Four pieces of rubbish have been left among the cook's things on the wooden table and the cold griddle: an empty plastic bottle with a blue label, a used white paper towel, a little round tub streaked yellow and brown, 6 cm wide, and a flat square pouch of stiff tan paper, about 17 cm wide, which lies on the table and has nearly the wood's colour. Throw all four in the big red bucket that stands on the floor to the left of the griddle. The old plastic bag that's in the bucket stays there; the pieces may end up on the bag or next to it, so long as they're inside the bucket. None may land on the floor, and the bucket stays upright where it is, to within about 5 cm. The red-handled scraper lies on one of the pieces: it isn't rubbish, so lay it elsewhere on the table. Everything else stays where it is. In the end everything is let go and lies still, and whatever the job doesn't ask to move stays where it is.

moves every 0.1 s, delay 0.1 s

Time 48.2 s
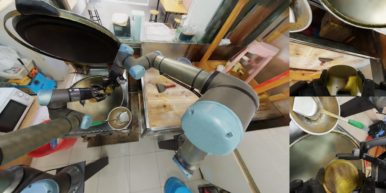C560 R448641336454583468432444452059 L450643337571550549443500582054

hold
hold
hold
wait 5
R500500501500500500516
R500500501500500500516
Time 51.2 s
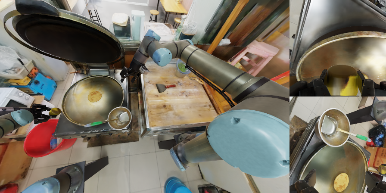C560 R481624343454583467432444453087 L354672300547582533443500582054

L426531475494500507490
L426531475495500507490
L427532475495500506490
L427533476496500506490
L428536475495499506490
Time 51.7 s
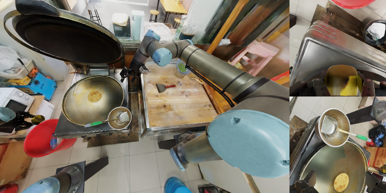C560 R481624343454583467432444453087 L321685289537589526443500582054

L428538475495500506490
L430540476494500507490
L431542476495500507490
L435547477494499508490
L436550477494500508490
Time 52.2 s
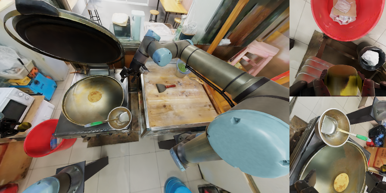C560 R481624343454583467432444453087 L289702279527594519443500582054

L443558479493500510490
L448563480492500511490
L464573485491500512490
L474577489491500511490
L487583492493500510490
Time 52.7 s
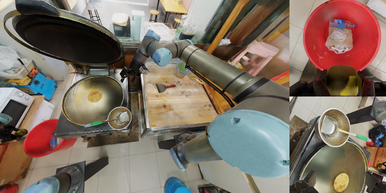C560 R481624343454583467432444453087 L266729270511599508443500582054

L491583493494499508490
L496584495496500506490
L497584496496500504490
L499583497
L500581498
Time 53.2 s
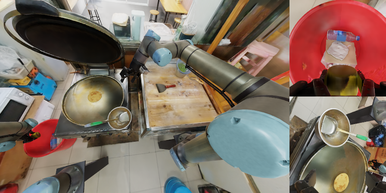C560 R481624343454583467432444453087 L262766269500600500443500582054

L501565498
L502549498
L502524498
L502512498
L502502498
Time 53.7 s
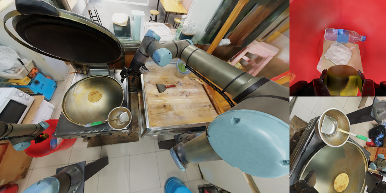C560 R481624343454583467432444453087 L262788268500600500443500582054

L502502498
L501502499
hold
hold
hold
hold
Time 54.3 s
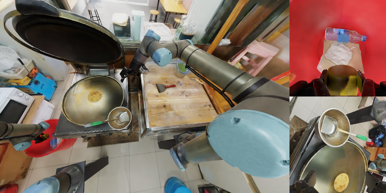C560 R481624343454583467432444453087 L262789268500600500443500582054

L500499500500500500533
L500499500500500500533
L500488500500500500533
L500476500500500500527
L500450500500500500515
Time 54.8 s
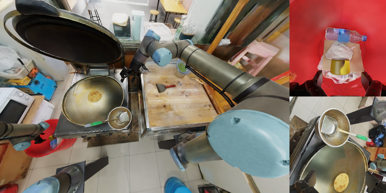C560 R481624343454583467432444453087 L262787268500600499443501582078

L499432501
L499419501
L498419501
L499436501
L499453501
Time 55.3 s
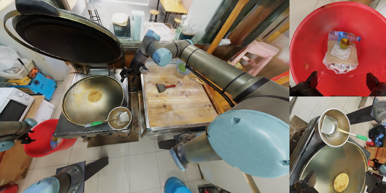C560 R481624343454583467432444453087 L262757268500600499443501582087

L499478500
L499490500
hold
hold
hold
